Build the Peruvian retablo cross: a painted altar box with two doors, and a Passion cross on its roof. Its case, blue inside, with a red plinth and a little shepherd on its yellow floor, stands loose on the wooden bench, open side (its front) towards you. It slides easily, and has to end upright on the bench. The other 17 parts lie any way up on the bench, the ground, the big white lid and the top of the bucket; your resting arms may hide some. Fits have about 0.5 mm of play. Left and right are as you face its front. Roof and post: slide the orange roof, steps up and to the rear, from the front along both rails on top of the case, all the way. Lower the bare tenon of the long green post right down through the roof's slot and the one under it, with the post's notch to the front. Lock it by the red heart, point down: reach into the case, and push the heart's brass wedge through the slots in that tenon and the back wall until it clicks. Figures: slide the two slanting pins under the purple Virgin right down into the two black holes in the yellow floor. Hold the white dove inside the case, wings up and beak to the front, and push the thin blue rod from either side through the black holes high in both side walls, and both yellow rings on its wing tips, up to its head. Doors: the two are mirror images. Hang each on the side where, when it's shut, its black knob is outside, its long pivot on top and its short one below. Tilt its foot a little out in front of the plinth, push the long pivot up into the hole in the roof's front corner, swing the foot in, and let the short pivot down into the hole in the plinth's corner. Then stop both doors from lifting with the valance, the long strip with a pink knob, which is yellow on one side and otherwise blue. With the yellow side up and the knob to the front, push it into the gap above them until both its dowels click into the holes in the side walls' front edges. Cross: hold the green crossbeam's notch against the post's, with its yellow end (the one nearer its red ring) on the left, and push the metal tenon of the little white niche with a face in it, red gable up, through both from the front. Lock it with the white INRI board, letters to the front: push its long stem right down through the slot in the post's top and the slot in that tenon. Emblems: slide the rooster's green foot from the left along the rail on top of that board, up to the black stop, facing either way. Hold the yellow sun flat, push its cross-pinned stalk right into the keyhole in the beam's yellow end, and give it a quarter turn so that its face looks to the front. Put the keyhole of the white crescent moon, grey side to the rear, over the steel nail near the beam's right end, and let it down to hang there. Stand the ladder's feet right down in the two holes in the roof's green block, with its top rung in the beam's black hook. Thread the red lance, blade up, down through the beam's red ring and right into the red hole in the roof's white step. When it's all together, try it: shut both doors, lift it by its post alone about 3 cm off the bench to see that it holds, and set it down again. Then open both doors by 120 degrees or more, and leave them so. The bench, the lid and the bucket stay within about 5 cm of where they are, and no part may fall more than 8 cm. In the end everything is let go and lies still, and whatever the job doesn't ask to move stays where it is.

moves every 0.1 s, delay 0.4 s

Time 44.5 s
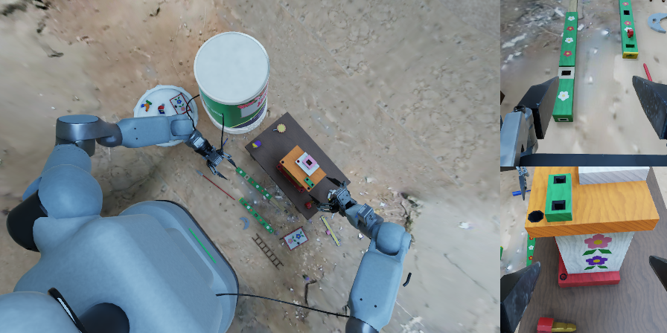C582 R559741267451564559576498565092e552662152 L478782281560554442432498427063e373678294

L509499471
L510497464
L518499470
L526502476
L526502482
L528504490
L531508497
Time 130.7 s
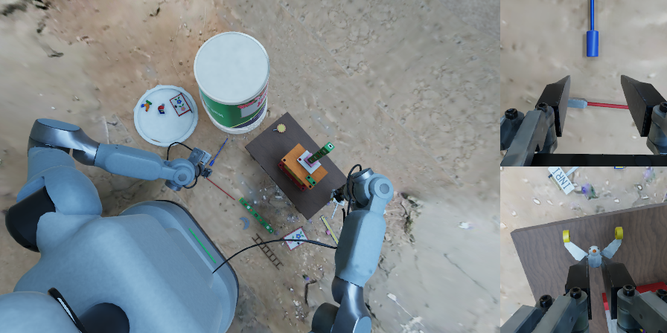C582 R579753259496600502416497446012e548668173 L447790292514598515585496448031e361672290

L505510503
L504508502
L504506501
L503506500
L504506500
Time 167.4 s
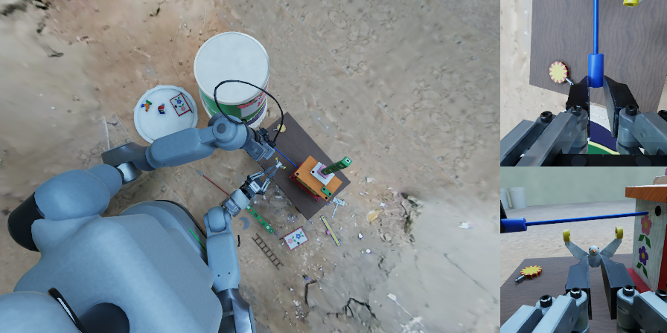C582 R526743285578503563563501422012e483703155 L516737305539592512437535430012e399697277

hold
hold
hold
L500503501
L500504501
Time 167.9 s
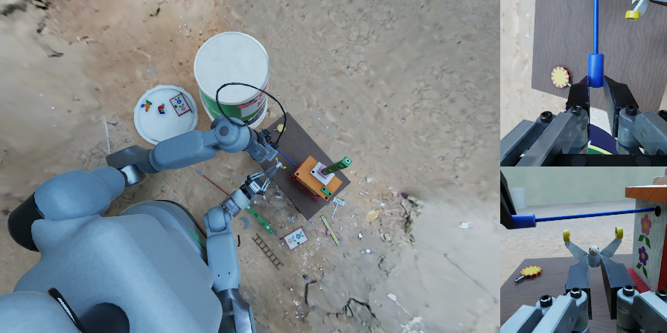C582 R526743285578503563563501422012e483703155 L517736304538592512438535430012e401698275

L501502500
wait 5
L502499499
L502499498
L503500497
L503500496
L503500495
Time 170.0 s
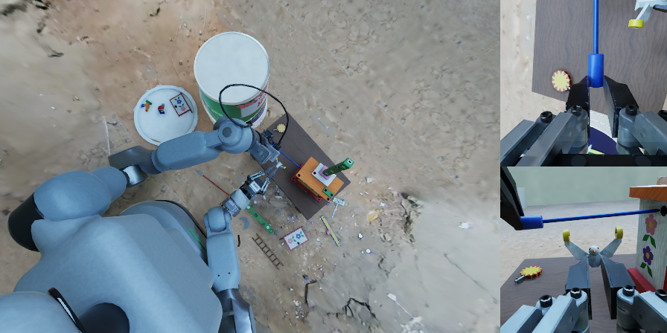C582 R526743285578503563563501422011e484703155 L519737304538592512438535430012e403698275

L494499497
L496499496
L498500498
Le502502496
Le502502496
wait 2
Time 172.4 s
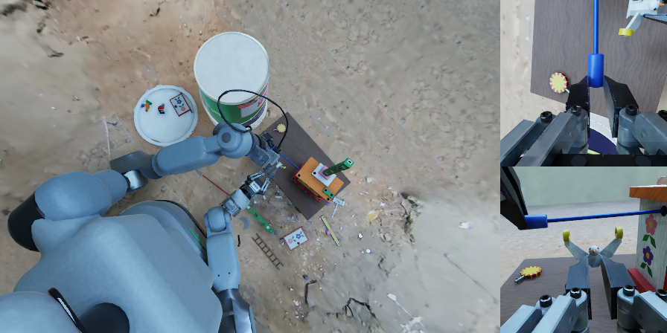C582 R526743285578503563563501422012e484703155 L519736301538591513439536429012e403699271

R504502495497496494490
R508504489494491489490 L501500499
R510507485492489488490 L502500499
R509504487492489488490 L502500499
R508502487492488488490 L501501499
R509503485492488488490 L501501499
R510503481493489489490 L502500498
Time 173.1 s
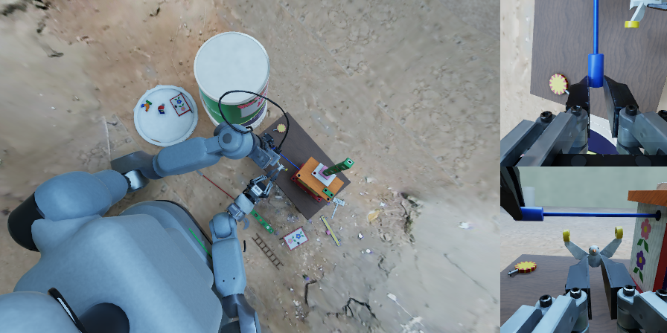C582 R529745281571499570570487429012e491701149 L520736301538591513439536429012e404699271

R510503479493490490490 L502500498
R512501475495493495490
R513499474497495499490 L501501499
R512496477501499505490 L502501499
R512495478503503510490
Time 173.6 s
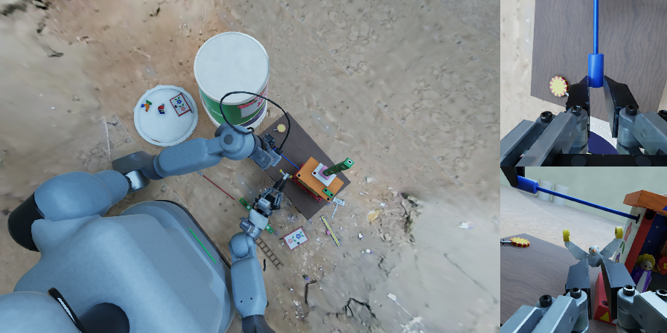C582 R534746272555496583577463448012e504695136 L520736300538591513439536429012e405700271

R509493484505506513490 L501500499
R508493487507507514490
R506492492507507514490 L501500499
R508493493506508513490 L502500499
R509492497506507511490 L502500498
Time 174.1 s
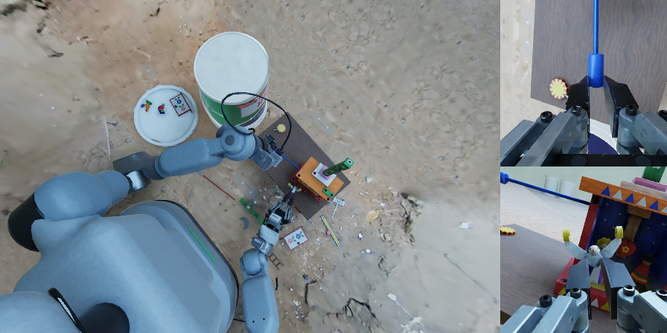C582 R542745260557501582579473446012e509689126 L521736299538591513439536429012e405700271

R511494500505505509490
R513495506504503506490e494503501 L501500499
R514495510502501503490e494504504 L502500499
R514498510 L502501499
R513500510 L501501499
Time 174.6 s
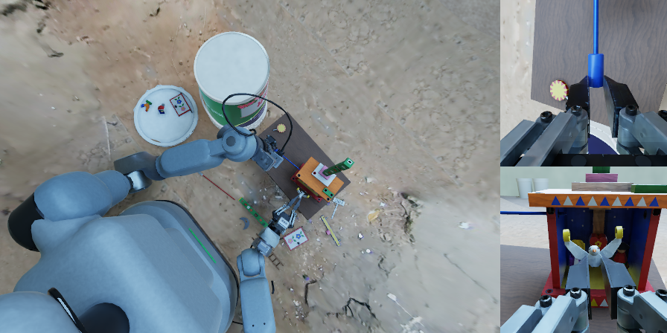C582 R547742256566506575575495434012e508688124 L522736299538591513439536429012e406700271

R508500508
R506500506 L501500500
R504502507 L501500499
R505501507
R503501504e494504503
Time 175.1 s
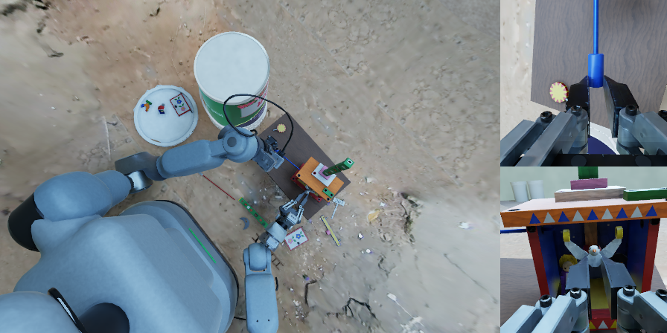C582 R554740261567506574574500433012e507690126 L522736298538592513439536429012e406700271

R503501504e493504502 L501500500
R503502504
R504502504 L501500499
R504502505
R502501504
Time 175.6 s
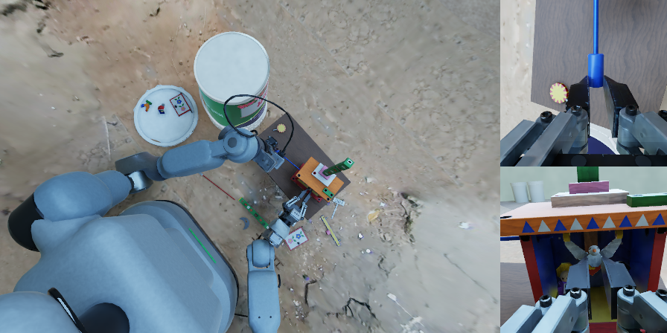C582 R556740264567506574574500433012e507690128 L523736298538591513439536429012e407700271

R500501502
hold
hold
hold
hold
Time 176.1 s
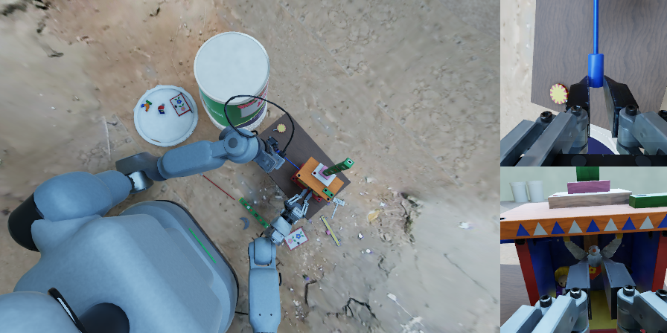C582 R557740265567506574574500433012e507691129 L523736298538591513439536429012e407700271

hold
hold
hold
R501501501
R501502501
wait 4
L501500499
L503500498
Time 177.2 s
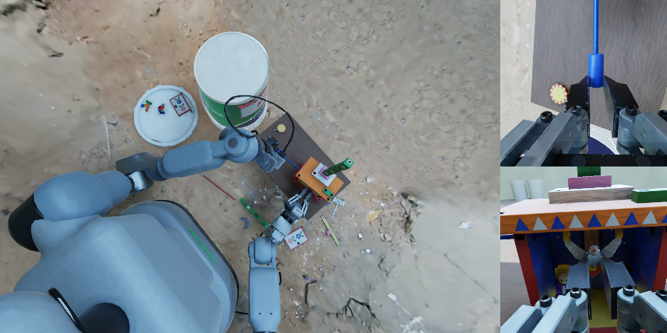C582 R557741266567507574574500433012e507691130 L523736298538592513439536429012e407700271

L504500497
L504500497
L503500498
L503500498
L502500498
L502500498
L502500498
L503500498
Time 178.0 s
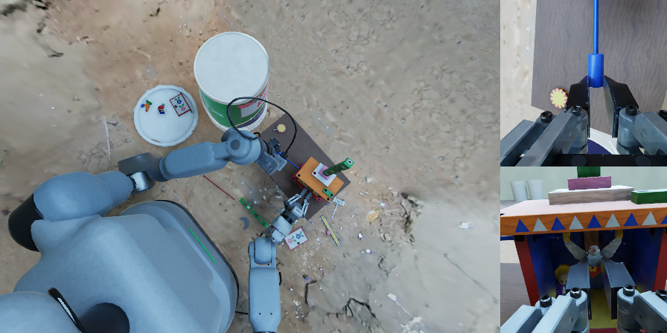C582 R558741266567507574574500433012e507691130 L525736296538592513439536429012e409700270

L503500498
L503500498
hold
hold
hold
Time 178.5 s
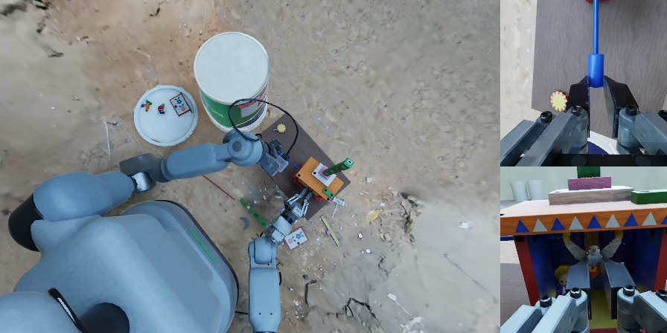C582 R558741266567507574574500433012e507691130 L526736295538592513439536429012e410700270

hold
R500500500500500500509
hold
L502500498
L504500497
L506500495
L504500497
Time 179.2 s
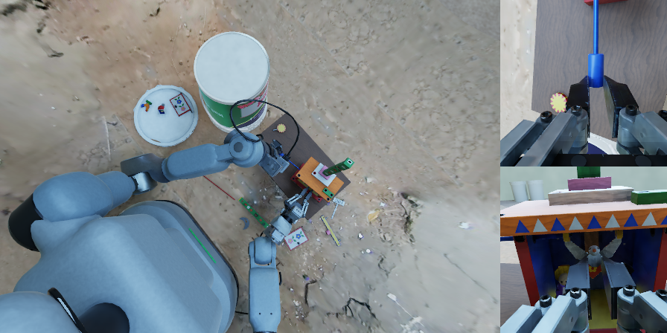C582 R558741266567507574574500433012e507691130 L526736295538592513439536429012e410700270

L504500497
L504500496
L505500495
Re494502500 L504500497
Re493502500 L504500497
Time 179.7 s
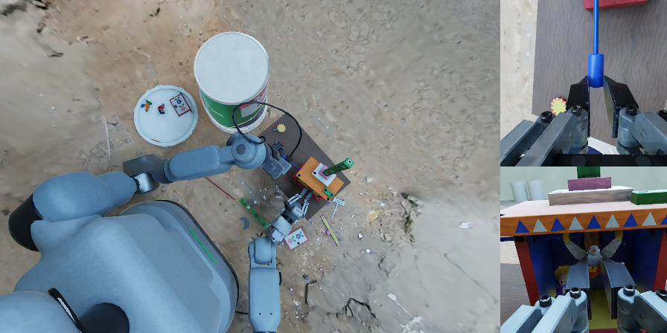C582 R558741266567507574574500433012e506692130 L528737293538592513439536429012e412700269

L504500496
L505500495
L503500497
L503500497
L504500496
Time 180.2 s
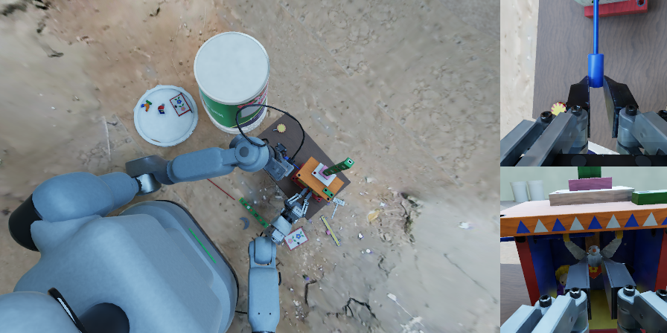C582 R558741266567507574574500433012e505692130 L530737292538591513439536429012e414700269

L505500495
L504500497
L503500498
L502500498
L502500498
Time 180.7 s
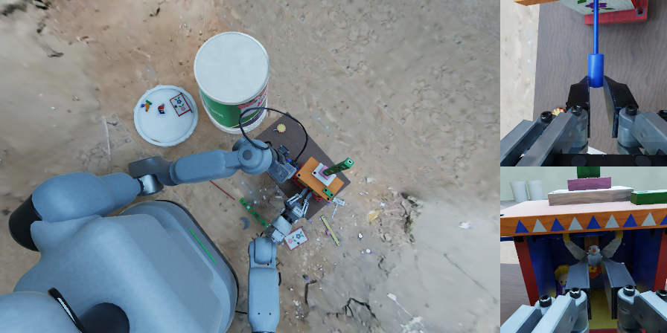C582 R558741266567507574574500433012e505692129 L532737290538591513439536429012e416700268

L503500497e504501494
L503500497e505501494
Re494502500 L503500497
Re494502500 L503500498
L504500496
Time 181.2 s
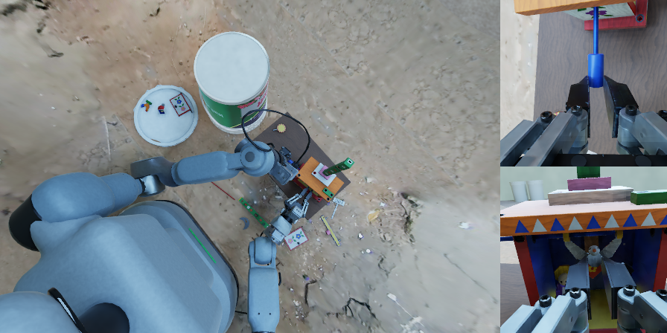C582 R558741266567507574574500433012e505692129 L534737288538591513439536430012e417701267

L505500496
L505500496
L505500495
L505500496
L505500496
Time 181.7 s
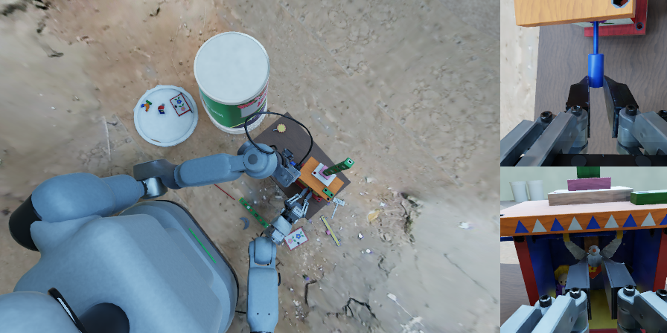C582 R558741266567506574574500433012e503692129 L536737287538592513439536429012e419701266

L505500496
L505500496
L504500497
L503500497
L503500497
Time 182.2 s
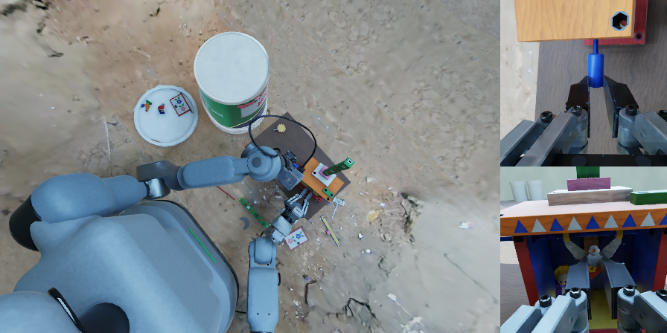C582 R558741266567507574574500433012e503692129 L538737285538592513439536429012e421701265

L503500498
Re494502500 L503500498
Re494502500 L503500498
L503500498
L503500498
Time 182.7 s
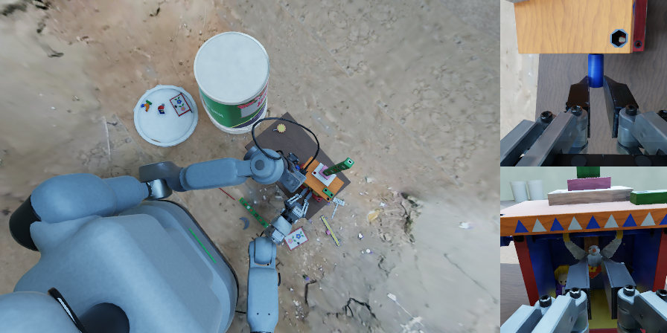C582 R558741266567507574574500433012e503692129 L540737283538592513439535429012e423701264

L502500499
hold
hold
hold
L501500499
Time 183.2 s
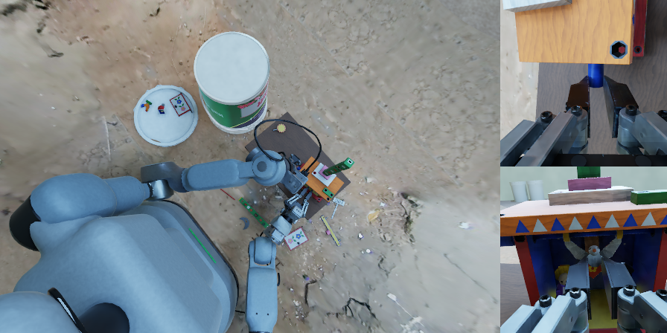C582 R558741266567507574574500433012e502693129 L541737282538592513439535429012e424701264

L502500498
L503500498
L502500498
L502500498
L502500498
L502500498
L503500498
L502500498
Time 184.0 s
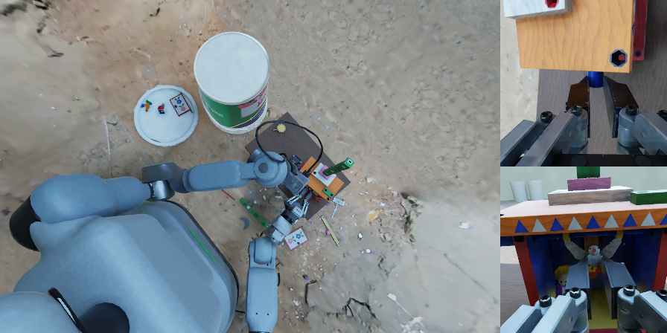C582 R558741266567507574574500433012e502693129 L542737282538592513439536429012e425701264

L500500500
hold
hold
hold
R500500500500500500514 L500500500500500500514
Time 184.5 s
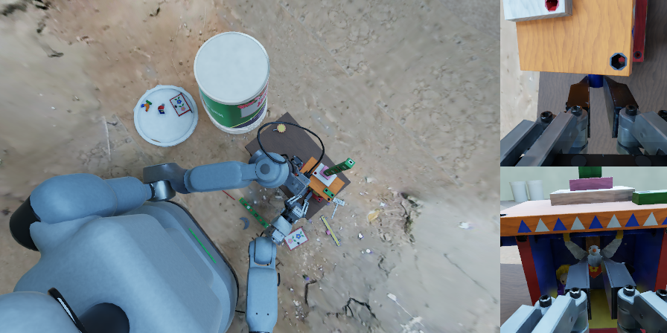C582 R558741266567507574574500433012e502693129 L543737281538592513439536429012e426700263

R500500500500500500513 L500500500500500500513
R496499494500500500509 L497497501502501499510
R491499489 L494494501503503498500
R490500483 L489492503504504497500
R491500481 L487490505505503497500
R501503478498501502500 L486490505505503497500
R508505478497501503500 L487490505504504497500
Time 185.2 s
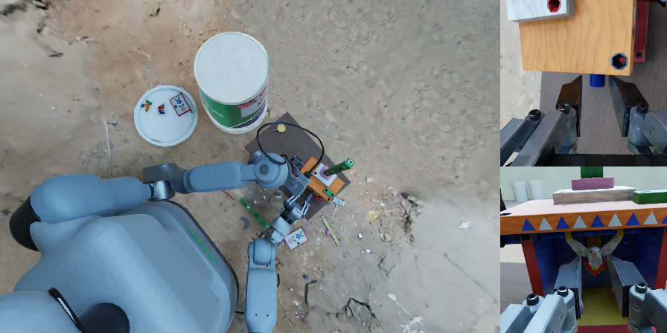C582 R556741264567507574574500433024e502692127 L542735281540591514438538431023e424701264

R509502486e497494489 L490494503503503498500
R509502491498500501500e496497493 L493495504502501498500e490502494
R511504492498501502500 L493496504502501499500e492502493
R514503491 L494496503501501499500
R511502493499501501500 L495496502
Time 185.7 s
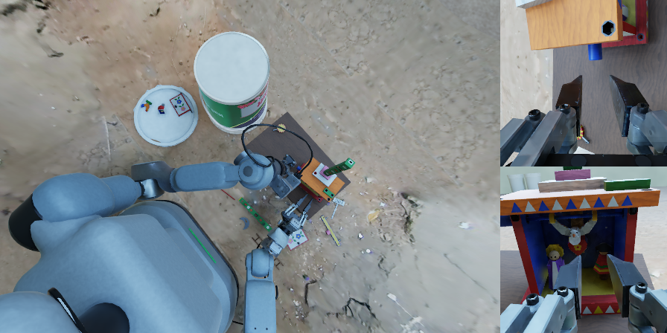C582 R556743254567511574574500433024e502688120 L537731283545587519437546438023e416701265

R510502494 L494497504501501499500
R508501496499500500500 L495498504
R507501496499500501500 L495498503502500500500
R508501496 L496498503
R508500497499501500500 L496498501501501499500
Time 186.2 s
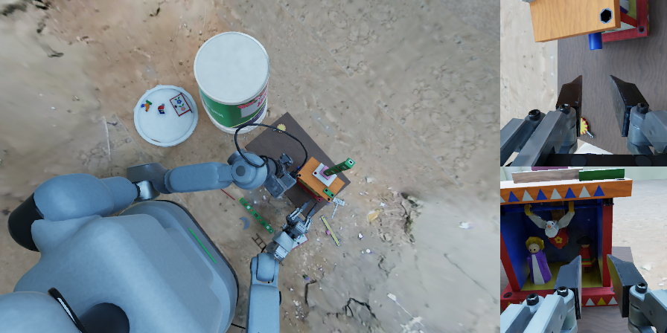C582 R559745251567514573574500432024e502687118 L535729284547586519436548440023e412702264

R507500498 L496499501
R505499498 L497500502
R504498499 L498499502
R503499499 L498500502
R503498500 L498500502
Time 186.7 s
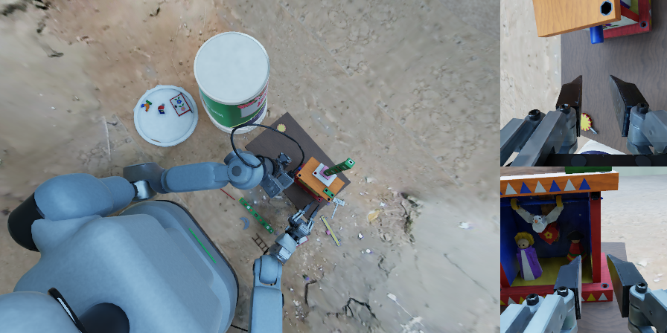C582 R562746249567517573574499432024e503686117 L533728285549585520436551442023e410702264

R503498500 L498500502
R503499500 L498500502
R503499500 L498500502
R503498500
R503499500
R503499499
R503499499
R502499500
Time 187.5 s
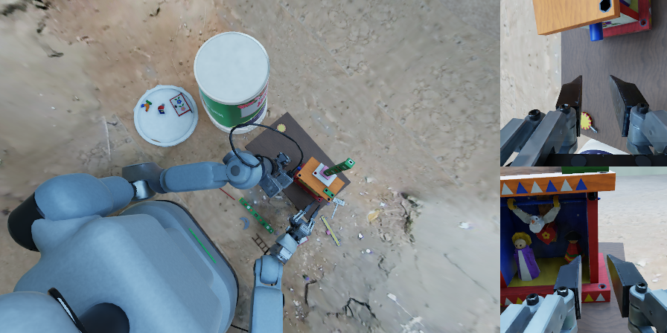C582 R562746249567517573574499432024e503686117 L533728285549585521436551442023e409702264

R502499500
R503499499
R503499499
R502499500
R502499500
R503499499
R503499499
R502499500
R502499500
R503499499
R503499499
R502499500
R502499500
R506499504500500500509
R509500508500500500509
R513501512501501500507
R514502512
R510501508
R509501506
R509502507
R510501508
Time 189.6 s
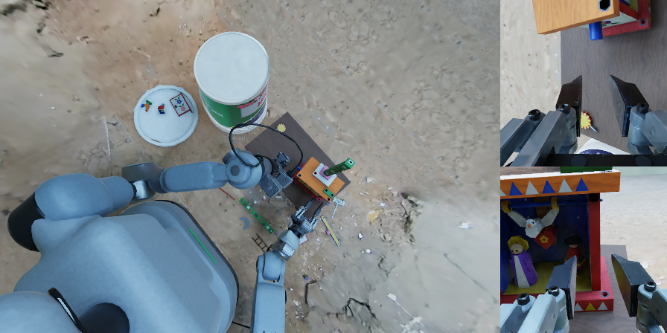C582 R565747253567517573574500432033e504687120 L533728285549585521436551442023e409702264

R508500506
R507500505
R507501505
R508501506
R507500505
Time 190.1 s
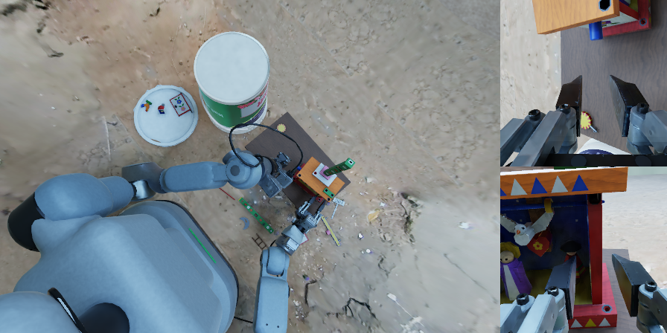C582 R568748256567517572573500432033e505689123 L533728285549585521436551442023e409702264

R505500502
R503500500
R503499500
R503499500
R502499500
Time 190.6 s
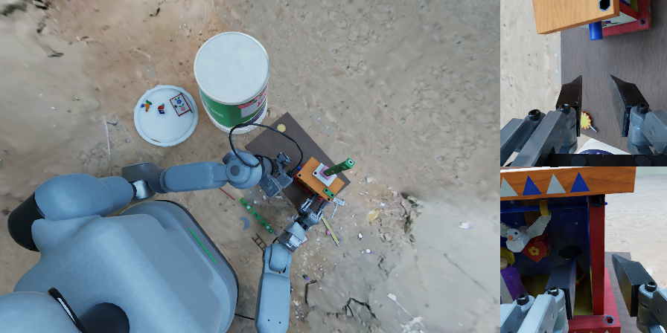C582 R570748259567517572573500432033e506690126 L533728285549585521436551442023e409702264

R502499500
R502499500
R502499500
R502499500
R502499500
R502499500
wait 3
R500500500500500500467
R500500500500500500467
R500500500500500500478
R500500500500500500490
R500500500500500500490
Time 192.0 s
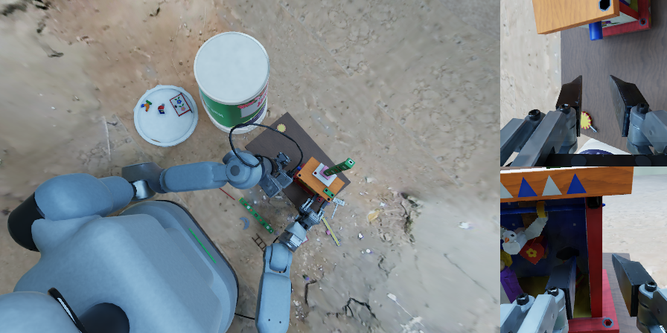C582 R571748259567517572573500432022e506690126 L533728285549585521436551442023e409702264

R500500500500500500490
R495500503500501500490
R489499506500503500490
R485499508500503500490
R482499510500502500490
R481499511500502500490
R480500511500502500490
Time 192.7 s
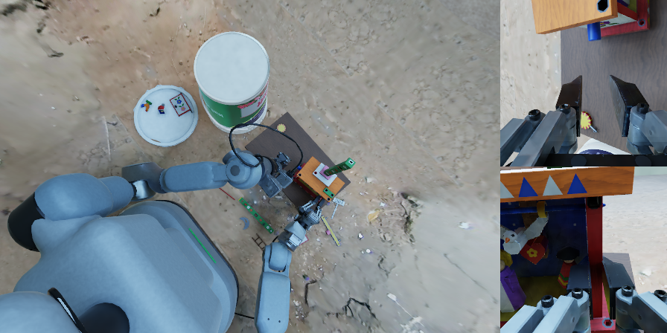C582 R571748259570516570571500430010e504691127 L533728285549585521436551442023e409702264

R481500511500502500490
R484500509
R487500507500501501490
R490500505
R489500506500500500490
